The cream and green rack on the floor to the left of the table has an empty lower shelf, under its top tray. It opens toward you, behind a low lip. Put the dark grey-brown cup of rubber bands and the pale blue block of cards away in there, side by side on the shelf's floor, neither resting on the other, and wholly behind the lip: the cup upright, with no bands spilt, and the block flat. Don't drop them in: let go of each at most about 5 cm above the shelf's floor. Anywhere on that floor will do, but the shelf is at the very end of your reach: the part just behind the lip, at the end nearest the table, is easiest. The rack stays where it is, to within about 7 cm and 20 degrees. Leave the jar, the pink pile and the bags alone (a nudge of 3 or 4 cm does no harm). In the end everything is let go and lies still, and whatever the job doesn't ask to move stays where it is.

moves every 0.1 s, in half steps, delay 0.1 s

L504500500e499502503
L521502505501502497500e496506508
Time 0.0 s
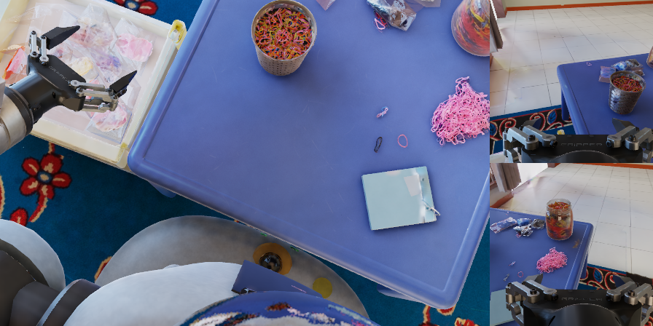C581 R604705254512558581599500485104e536668125 L456706323551558564579500438104e409672185

L541504508502506493500e494512517
L564506512503510490500e492520529
L582510514502512489500e491526538
L603510513501514487500e489530545
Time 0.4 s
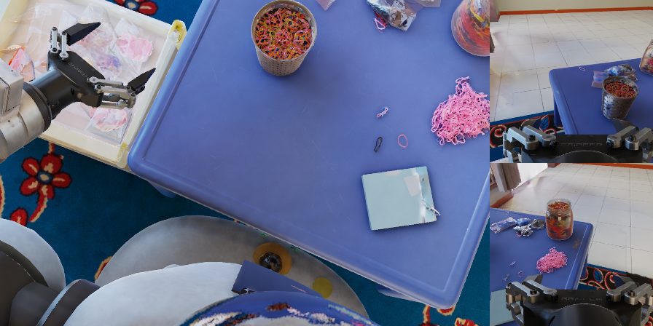C581 R604705254512558581599500485104e536668125 L467707325557554562575496434104e408675189

L618510507501516487500e488532554
L632508500501518487500e487532558
L642508492501522487500e486532567
L651510480501524487500e487532573
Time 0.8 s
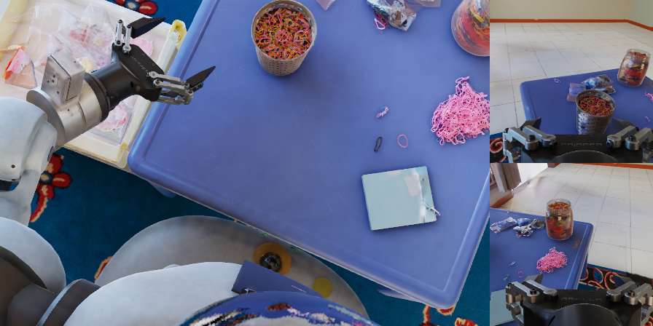C581 R604705254512558581599500485104e536668125 L492709325569547555566491425104e406681200

L650514468500524489500e488530577
L651518452499526492500e488528581
L645520442500528496500e489524585
L634526431499528498500e490520587
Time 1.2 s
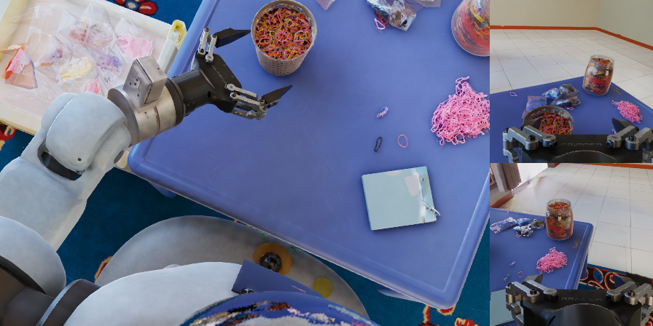C581 R604705254512558581599500485104e536668125 L522712317579543543552488415104e403686216

L621532419501528502500e490514587
L606540412502528506500e489508585
L588548405501528508500e491504584
L570554406502524510500e491500580
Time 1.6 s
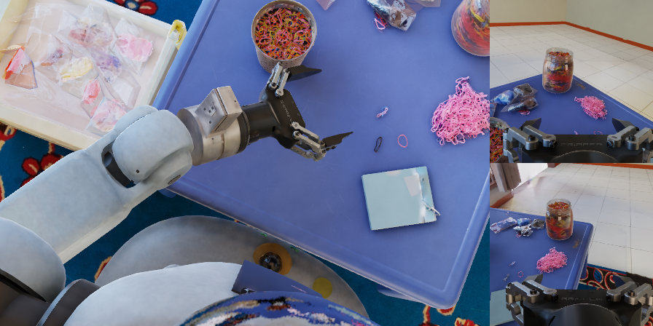C581 R604705254512558581599500485104e536668125 L543719301585545528536490407104e401688232

L551560408502522510500e492496576
L534564408502522512500e492492569
L519566418505520513500e494490564
L507562427505518513500e494488558
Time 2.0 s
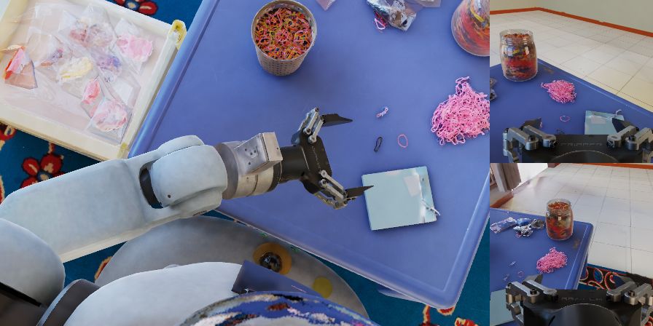C581 R604705254512558581599500485104e536668125 L551731283584551517523495403104e400687246

L497560439505516513500e495488551
L490552450504512511500e496488542
L488544462503508509500e497490533
L489532470503506507500e498492524
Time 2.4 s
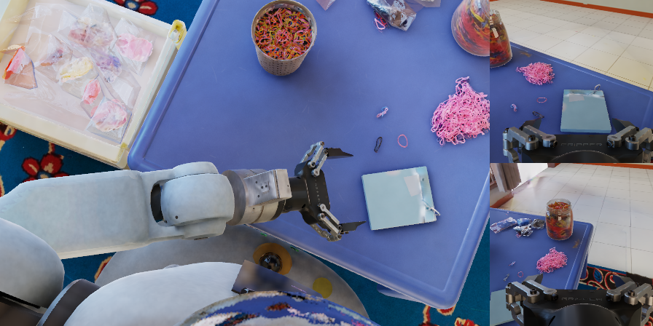C581 R604705254512558581599500485104e536668125 L550741273581557512515499401104e399685254

L492520484502504506500e499496515
L495510493e500498506
L498504501
L498504501
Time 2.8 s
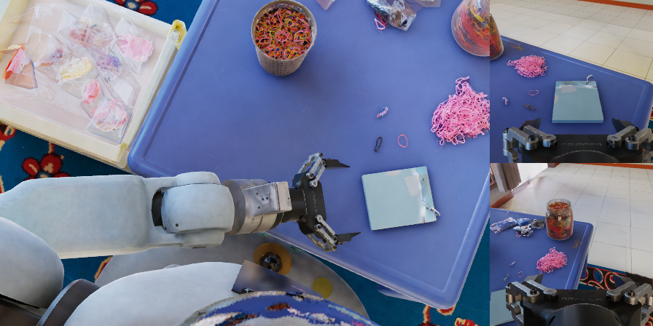C581 R604705254512558581599500485104e536668125 L549743271580559511513500401104e398684256

L498504501
hold
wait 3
L518510502
L537518501
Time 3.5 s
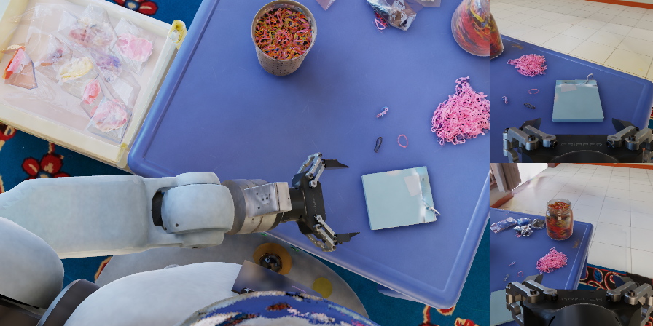C581 R604705254512558581599500485104e536668125 L549745271580559511513500401104e400686256

L548522502
L543522501
L535522502498498501500
L525516499
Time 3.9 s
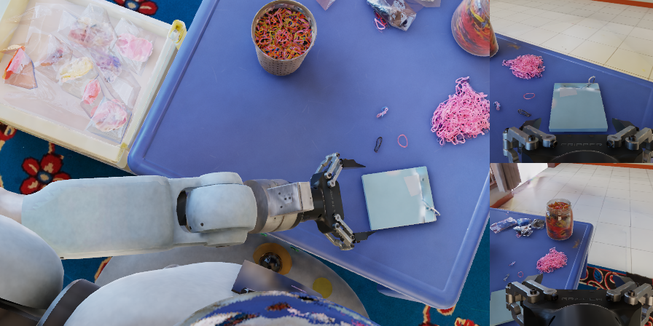C581 R604705254512558581599500485104e536668125 L558749272580559511514500401104e407690257

L519514499e518508513
L515514501e514504516
L513512501
L511510500
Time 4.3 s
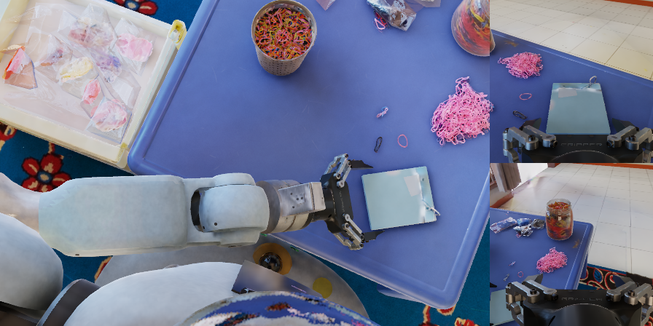C581 R604705254512558581599500485104e536668125 L560752272579560511514500401104e410692258

L510510498
L510510498
L510510498
L508506499
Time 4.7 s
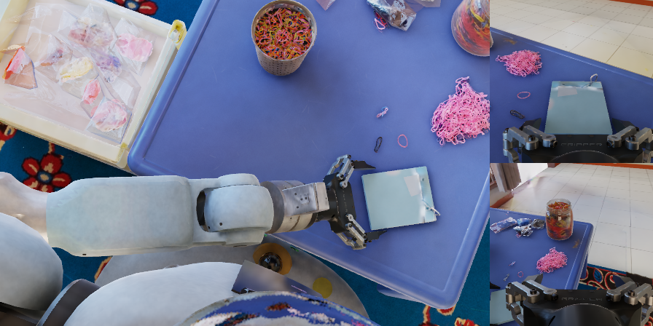C581 R604705254512558581599500485104e536668125 L562754272579560511514500401104e412693258

L506500498e504498511
L504498499e502498512
hold
hold
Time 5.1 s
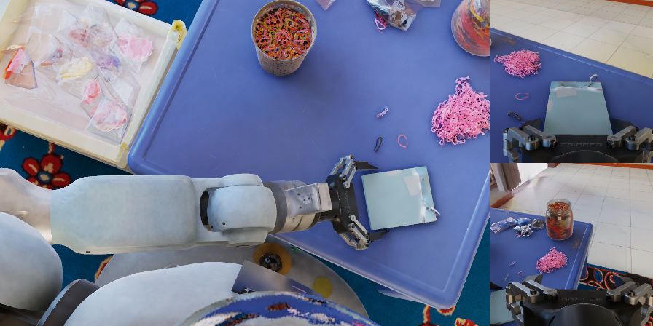C581 R604705254512558581599500485104e536668125 L563754272580560511514500401104e413693259

hold
hold
L502500499500500500460
L502500499500500500460
L500500500500500500460
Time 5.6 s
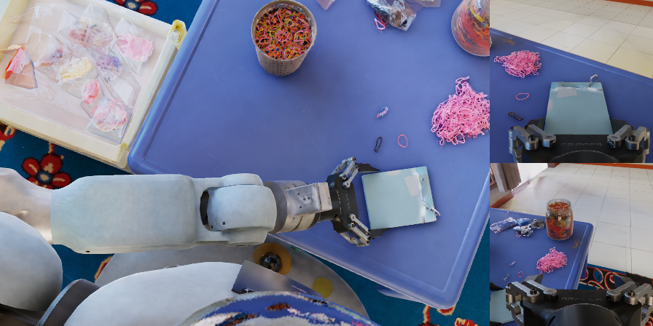C581 R604705254512558581599500485104e536668125 L563754272580559511514500401092e413693259

L500500500500500500460
L502500499500500500460
L502500499500500500460
L500486500
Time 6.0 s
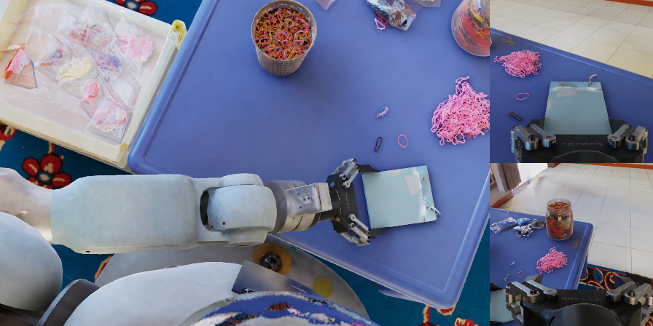C581 R604705254512558581599500485104e536668125 L563754272580559511514500401092e413692259

L498474501
L488456502
L476446509
L476452509
